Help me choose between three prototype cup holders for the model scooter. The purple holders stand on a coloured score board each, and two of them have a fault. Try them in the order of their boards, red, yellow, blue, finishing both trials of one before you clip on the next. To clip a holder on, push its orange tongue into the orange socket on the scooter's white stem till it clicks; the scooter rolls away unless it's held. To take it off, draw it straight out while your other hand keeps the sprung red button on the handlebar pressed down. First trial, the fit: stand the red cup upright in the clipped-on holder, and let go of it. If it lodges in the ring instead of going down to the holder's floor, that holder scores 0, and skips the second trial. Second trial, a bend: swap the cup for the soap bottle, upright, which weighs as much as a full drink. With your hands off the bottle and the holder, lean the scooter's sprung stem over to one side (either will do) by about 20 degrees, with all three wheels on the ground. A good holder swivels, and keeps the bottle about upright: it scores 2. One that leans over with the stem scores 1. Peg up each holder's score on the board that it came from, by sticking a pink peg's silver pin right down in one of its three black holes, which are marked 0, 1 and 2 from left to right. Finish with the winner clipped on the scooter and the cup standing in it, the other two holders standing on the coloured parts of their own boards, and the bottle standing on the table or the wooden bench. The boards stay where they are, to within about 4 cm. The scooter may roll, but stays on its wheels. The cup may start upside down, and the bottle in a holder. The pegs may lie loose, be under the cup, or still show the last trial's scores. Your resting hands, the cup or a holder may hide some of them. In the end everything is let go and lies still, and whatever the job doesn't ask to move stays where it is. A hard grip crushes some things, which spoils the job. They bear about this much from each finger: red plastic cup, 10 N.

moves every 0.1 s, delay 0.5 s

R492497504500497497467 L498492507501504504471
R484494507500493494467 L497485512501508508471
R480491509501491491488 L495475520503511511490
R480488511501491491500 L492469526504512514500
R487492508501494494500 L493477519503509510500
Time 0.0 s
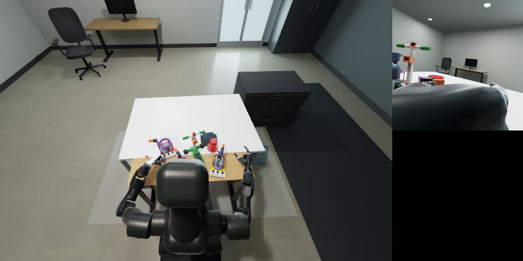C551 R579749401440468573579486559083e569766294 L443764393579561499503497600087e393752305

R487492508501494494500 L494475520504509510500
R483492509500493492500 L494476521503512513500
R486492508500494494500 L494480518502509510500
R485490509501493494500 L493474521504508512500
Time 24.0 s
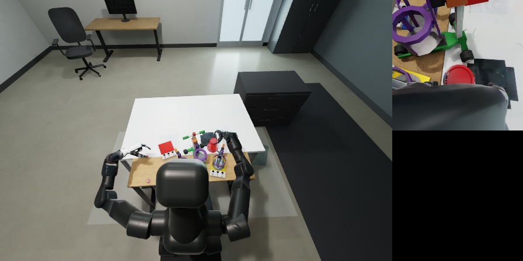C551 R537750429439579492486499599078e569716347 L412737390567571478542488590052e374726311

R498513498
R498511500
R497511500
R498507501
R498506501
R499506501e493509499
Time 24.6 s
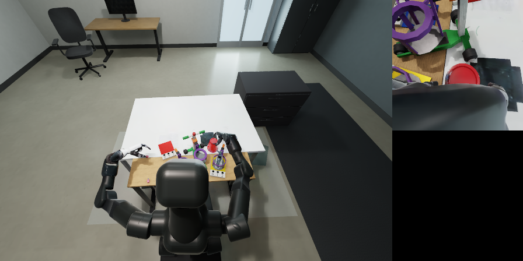C551 R536755427439579491486500599078e569719346 L412737390567571478542488590052e374726311

R498508500e492510498
R494510498
R495509498
R498505499500500500490
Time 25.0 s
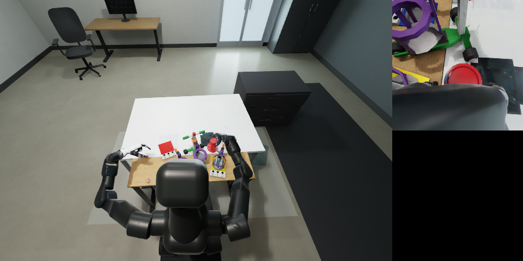C551 R536757428439579492486499599078e567721346 L412737390567571478542488590052e374726311

R499501500500500500490
hold
hold
hold
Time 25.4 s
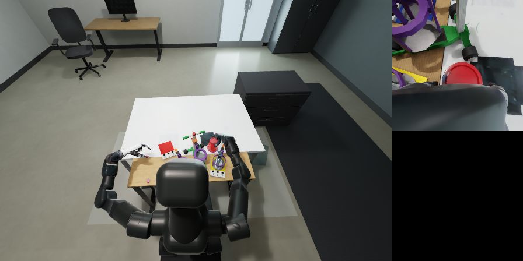C551 R535760427439579492486500599078e566723345 L412737390567571478542488590052e374726311

hold
hold
hold
hold
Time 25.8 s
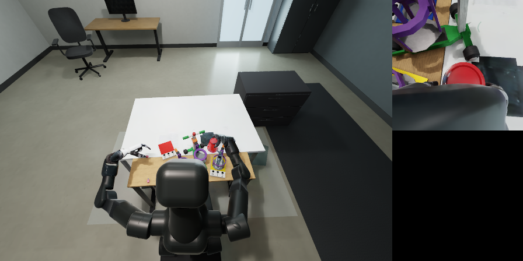C551 R535761427439579491486500599073e565723345 L412737390567571478542488590052e374726311

hold
R500499503500500500494
R499498505500500500494
R499498504
R497496503
R498498501
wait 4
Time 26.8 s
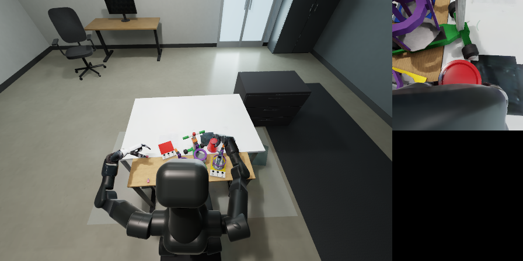C551 R535761428439579491487501599068e565723346 L412737390567571478542488590052e374726311

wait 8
R502500497
R503501495
R504502495
R507504496
R506504497
R504503498
R503502498
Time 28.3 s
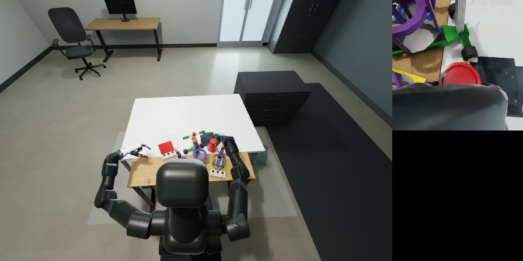C551 R533759428439579492485498599068e565723346 L412737390567571478542488590052e374726311

R503502498
R503502498
R502501499
hold
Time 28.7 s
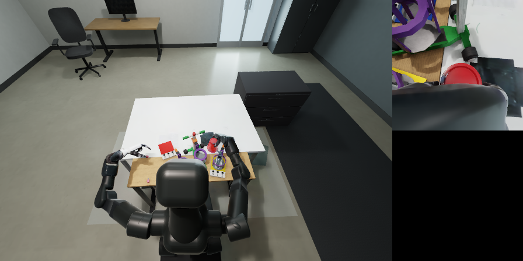C551 R534760428439579492486499599068e566723345 L412737390567571478542488590052e374726311

hold
hold
R499500500
R497500500
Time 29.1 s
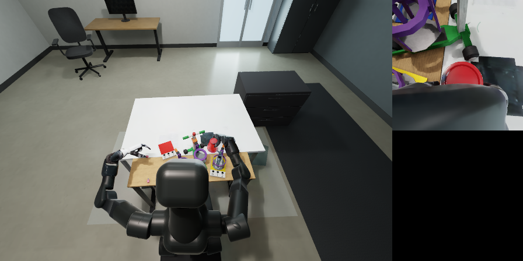C551 R535760427439579492486499599068e566724345 L412737390567571478542488590052e374726311

R497500500500500500494
R497500500500499500494
R498500500
R498499500
R498499500
R498500500
R498500500
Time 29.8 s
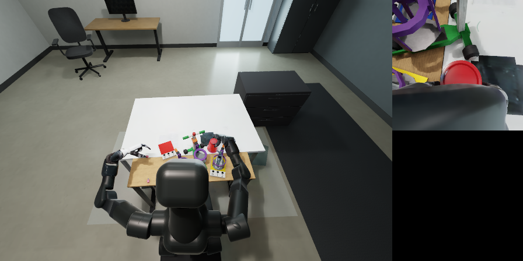C551 R535761427439579492487500599063e566724345 L412737390567571478542488590052e374726311

hold
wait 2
R500493500
R500486501
R502483501
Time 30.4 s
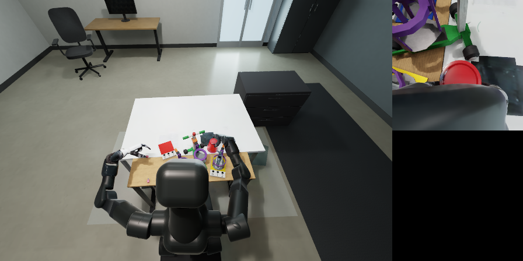C551 R535761427439579492486500599063e566723345 L412737390567571478542488590052e374726311

R502481503
R502486502
R502493502
R502497501
R503498501
R502498501
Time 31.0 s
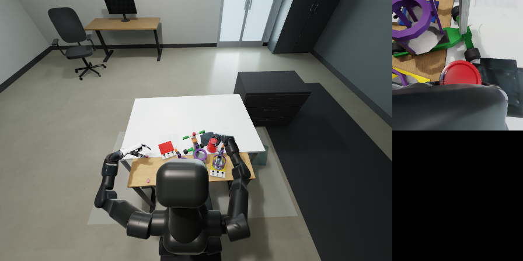C551 R534757427439579490485501599063e566722346 L412737390567571478542488590052e374726311

R502498501
R502498501
R502499501
R501499500
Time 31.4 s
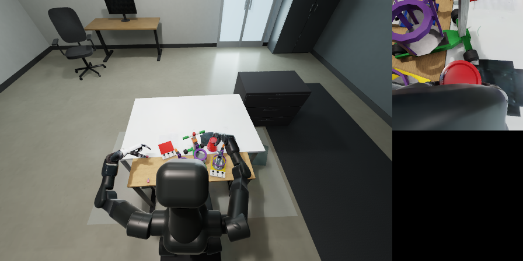C551 R534756427439579491485500599063e566721346 L412737390567571478542488590052e374726311

hold
hold
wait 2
R500498500
R500495500
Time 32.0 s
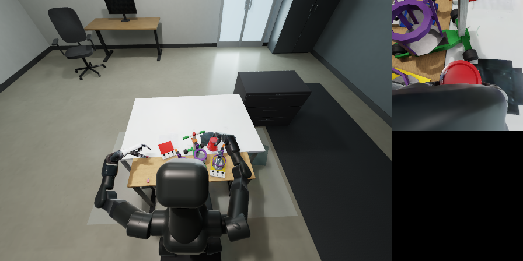C551 R535755427439579491486500599063e567721346 L412737390567571478542488590052e374726311

R500492500
R500491501
R500492501
R500492501e497502500
R500494500e497503500
R496497500
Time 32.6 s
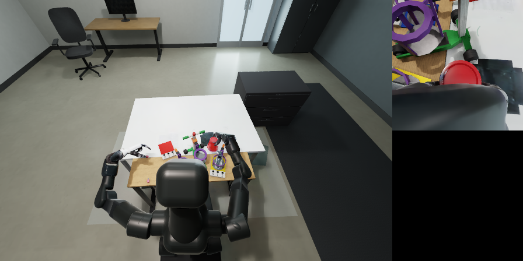C551 R535754427439579491486501599063e567720346 L412737390567571478542488590052e374726311

R495501499
R497502499
R498502499
R498501500
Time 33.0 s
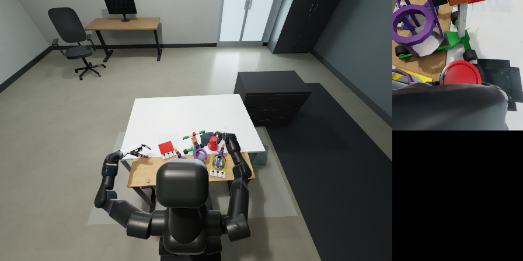C551 R537751427440579492487500599063e567720346 L412737390567571478542488590052e374726311

hold
hold
hold
hold
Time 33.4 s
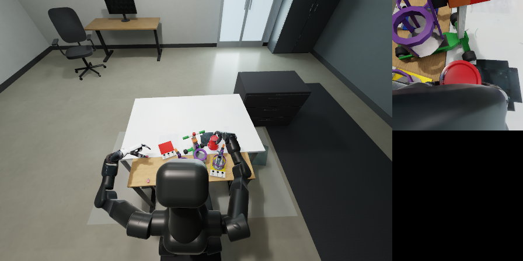C551 R536751427439579492487500599063e566720347 L412737390567571478542488590052e374726311

hold
R501485497503497501500
R502471495506493502500
R505456493509490502500
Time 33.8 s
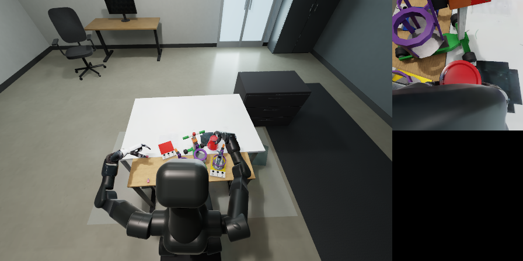C551 R535750427439579491485500599063e567720346 L412737390567571478542488590052e374726311

R509448492510489501500
R508446488512487500500
R505448485514487499500
R501459479514488497500
R497469474514488495500
R492480470514488494500e526497487
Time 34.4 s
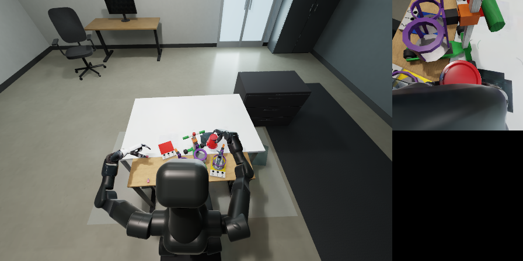C551 R534738424438578490473491596063e571718345 L412737390567571478542488590052e374726311

R491490467512489494500e527499485
R499497480508495495500
R498498480508495495500
R491499473510493494500
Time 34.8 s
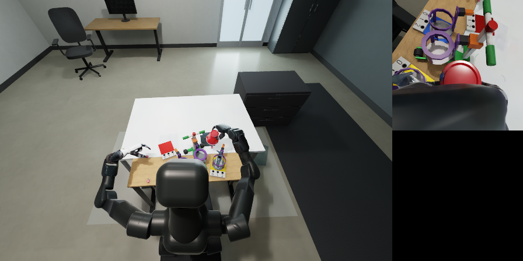C551 R531719417442581494455474585063e579715343 L412737390567571478542488590052e374726311

R492500477508494496500
R490500478509494496500
R486499474511493494500e510501493
R488499479508494496500e508498495
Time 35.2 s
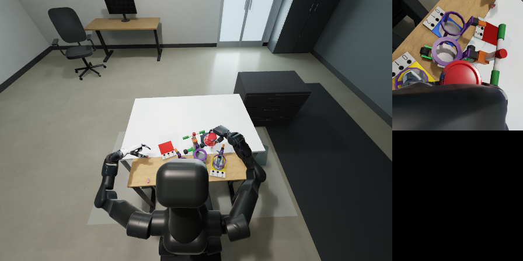C551 R527716405450586499441466573063e586715338 L412737390567571478542488590053e374726311

R486499482509494496500
R481497481512493495500
R481498482508493496500
R477498485508493497500
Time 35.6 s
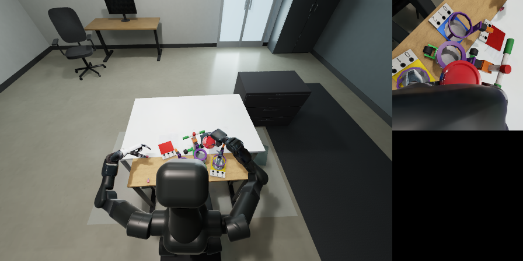C551 R521715397455589505433462564063e588717336 L412737390567571478542488590053e374726311

R471496486511493496500
R472496485509493497500
R468495489508493498500
R465494493510493498500
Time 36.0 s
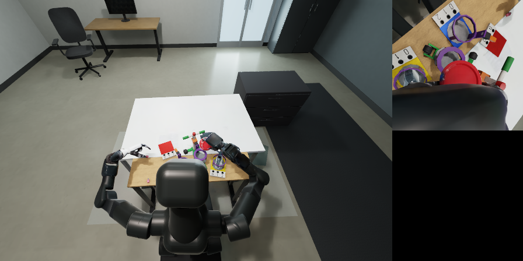C551 R515714389461591514424460552063e588717336 L412737390567571478542488590053e374726311

R461494491509492498500
R460494492509491498500
R459493493511491498500e467505513
R459493493511492497500e466505512
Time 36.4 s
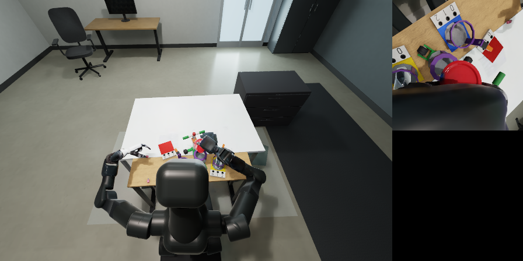C551 R507713386464591521419458542063e583718339 L412737390567571478542488590053e374726311

R457495491509492498500
R457495492509492497500
R458495493509492497500
R458493493510492498500
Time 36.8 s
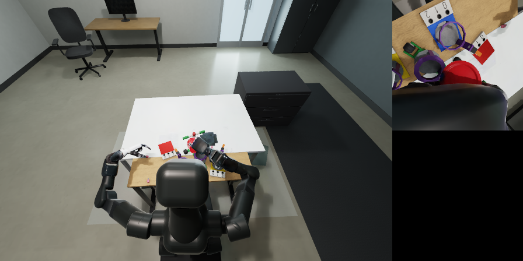C551 R491711385466588532414457526063e573719344 L412737390567571478542488590053e374726311

R458493493510492497500
R459494492510492497500
R458494493511491497500
R458495492511491497500
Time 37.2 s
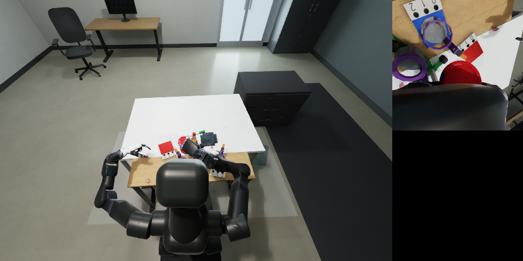C551 R478710383467586539410458514063e563719348 L412737390567571478542488590053e374726311

R462496493510492497500
R463503491511490498500
R463510491513489497500
R477511493507493497500
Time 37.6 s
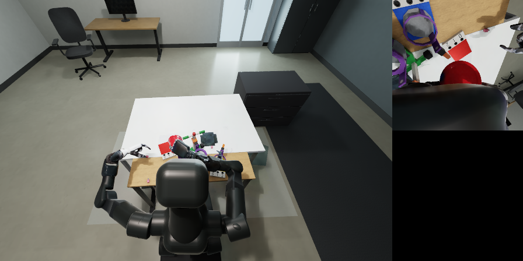C551 R464708382466581548408461500063e553717351 L412737390567571478542488590053e374726311

R483519492507492498500
R484525492511488499500
R490539491510488497500
R498544493508490497500
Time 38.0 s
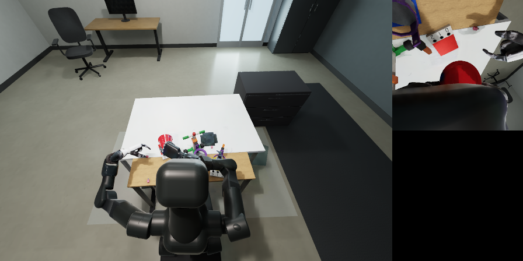C551 R450708380463573557407467482063e546716352 L412737390567571478542488590053e374726311

R502538495505492498500
R505539497505492498500
R505540497507491499500
R506540497506492498500
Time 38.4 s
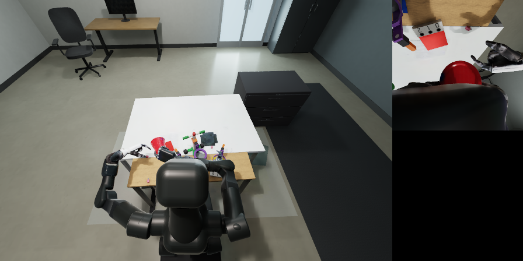C551 R443715376455565561411473464063e545720351 L412737390567571478542488590053e374726311

R506541497505493498500
R505540496507492499500
R505539496506492499500
R505539496505492499500
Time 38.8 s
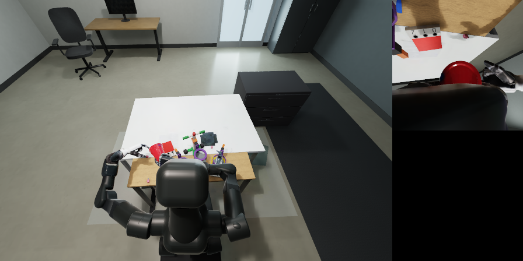C551 R442730373447559561418480447063e549727347 L412737390567571478542488590053e374726311

R504538496506492499500
R504537496506493498500
R502525497503495499500
R501519496503496500500
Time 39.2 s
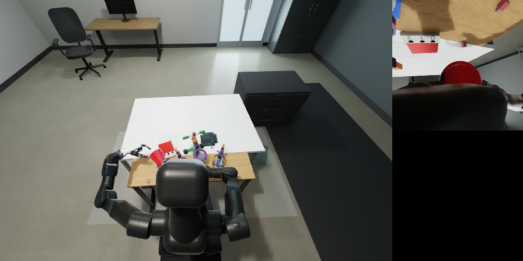C551 R443743371440553559425487435063e551732344 L412737390567571478542488590053e374726311

R500517496504495500500
R501518495503495499500
R501515497502497500500e497513491
R500512497502497500500e497514490
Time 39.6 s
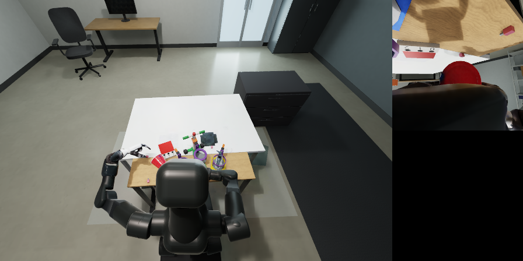C551 R444754370436551558430493429063e551736342 L412737390567571478542488590053e374726311

R500511497
R500510497501498500500
R500509497502497500500
R500509497502497500500
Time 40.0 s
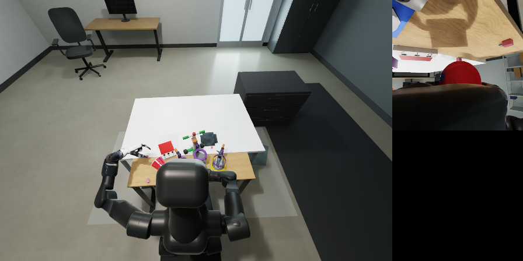C551 R444759368433547557435498424063e550738341 L412737390567571478542488590053e374726311

R500507497e498509493
R500505497e499509493
R500503498
R500503498
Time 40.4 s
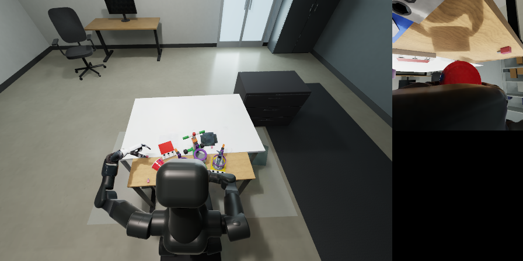C551 R444763368431546556437499422063e549742338 L412737390567571478542488590053e374726311

R500501499
hold
hold
R500512501
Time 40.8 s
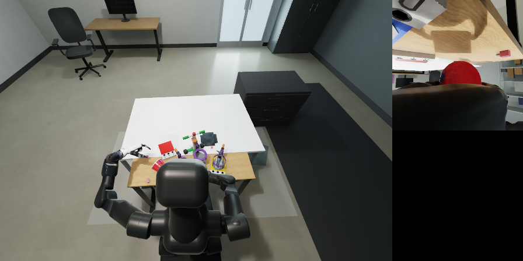C551 R444764367430546555438500422063e548743337 L412737390567571478542488590053e374726311

R500524502500501500500
R499526502
R498522499
R498515498e491514487
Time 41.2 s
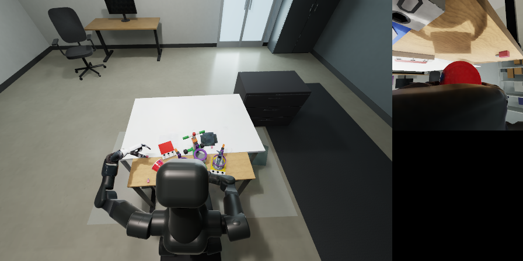C551 R444765367430546555438500421063e548744336 L412737390567571478542488590053e374726311

R498511498e493514487
R499506499498502501521
R499503498498501500521
R500501499499500500510
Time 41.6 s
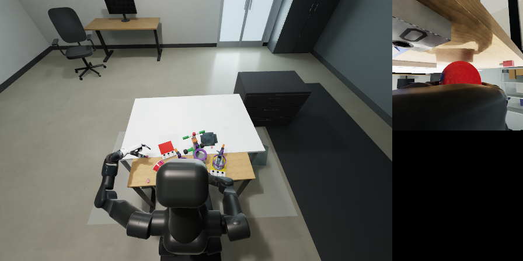C551 R444772369431546556437500422063e545747334 L412737390567571478542488590053e374726311

hold
hold
hold
R504490498
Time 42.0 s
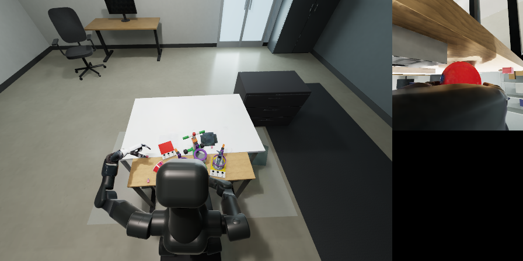C551 R444776368431547555437500422074e543750331 L412737390567571478542488590053e374726311

R509481496
R514474495
R517473496
R516473496
R513474497
R509485500
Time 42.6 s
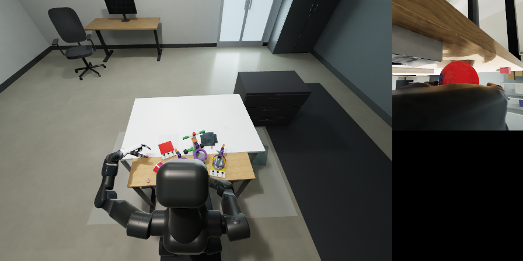C551 R445771366430547554438499422075e547749331 L412737390567571478542488590053e374726311

R505494502
R503500503
R502501502
R502500502
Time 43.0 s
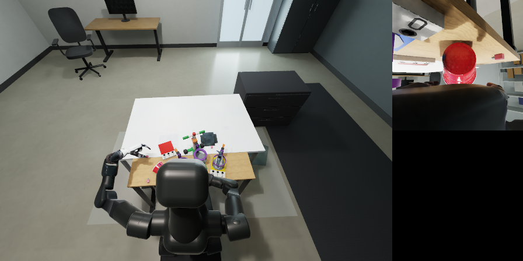C551 R449763363430547555438499422075e553748332 L412737390567571478542488590053e374726311

R502500502
hold
hold
hold
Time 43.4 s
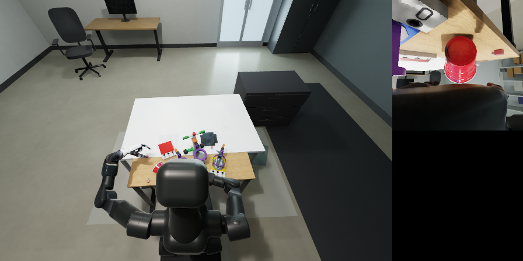C551 R450761363431546555438499422075e556746333 L412737390567571478542488590053e374726311

hold
R514497502500503500484 L501507497497499499494
R527494504501506501484 L501513495493498497494
R538493506501508501493 L502516494491498496500
R542496506501508500500 L502515494492499496500
R542496506501508500500 L502514494492499496500
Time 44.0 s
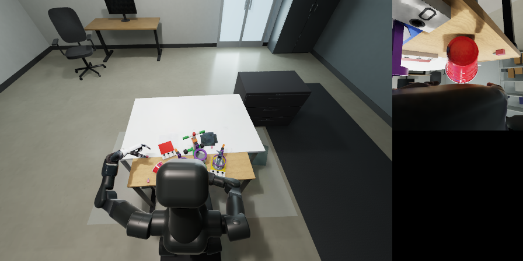C551 R450761364431547555437499422075e558746333 L412737390567571478542488590053e374726310

R529500505500505500500 L501509496495499498500
R528499504500505500500 L501509495495499498500
R533496504501507500500 L501511495494499497500
R539493505502508501500 L502513494492499496500
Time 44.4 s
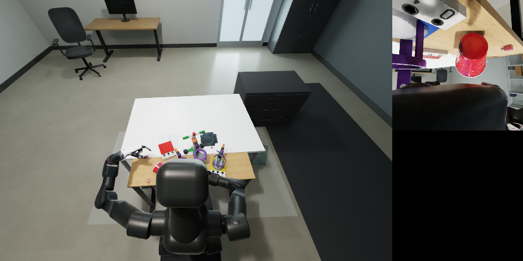C551 R461757365435544562431500427065e566745330 L412741388571566474540493592052e374727310

R529498504501505500500 L502510496494499498500
R529498504500506500500 L501509496495499498500
R533495505501507501500 L501510495494499497500
R539494505501508501500 L502513494492499496500e498499497
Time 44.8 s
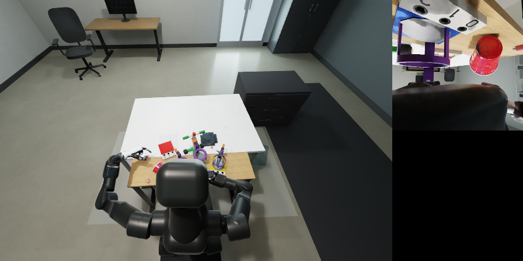C551 R472755366440544567426501433065e576744326 L412744387573562471538499593052e374729309

R529499504500506500500 L501510495495499498500e497497497
R529497503500506500500 L500511496495499499500
R533494504501507501500 L498509496494498498500
R539493505501508501500 L500511495493498497500
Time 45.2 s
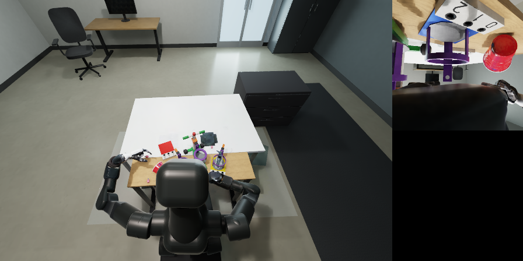C551 R485752368446541573420501440065e585742320 L413748385576555467537506593052e374730308

R528498504500505500500 L500509496495499498500
R528498503501505500500 L500509496495499498500
R533495504501507500500 L502511495493499497500
R540494504501508500500 L502513494492499496500e499499499
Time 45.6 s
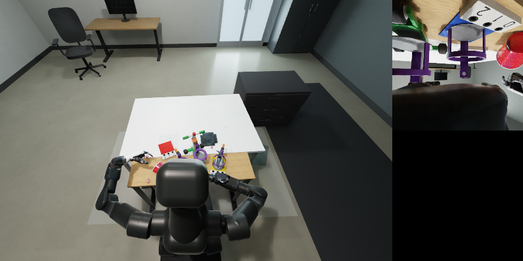C551 R494750369451540577416501446065e592740316 L414751384578551464536511593052e374730308

R528497503501505500500e513499479 L502510496495500497500e498497499
R528500504500505500500e510502479 L500510496495499499500
R532502505500506501500 L498509497494498498500
R538502506500507500500 L499510496493498497500
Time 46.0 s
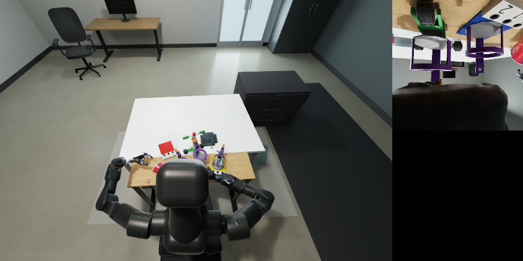C551 R508747371458539582411501454065e600736309 L414755382581545462534517592052e375731307

R527502505500505500500 L499508497495499498500
R526504508500505500500e505503485 L501508496495499498500
R530506512501506500500e502507484 L502511495494499497500
R532509513500507500500 L502512494493499497500
